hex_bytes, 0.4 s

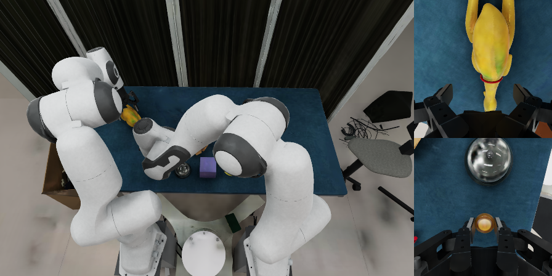R -217 1031 466, 1 100 0, 11 0 -99, 28. L -389 988 721, 19 94 -27, 80 1 60, 85. Camera 1090, -1 86 51, 100 1 0

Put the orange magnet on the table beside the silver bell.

8027FC8B5800800800FFD8167EA8637FF7FA807004
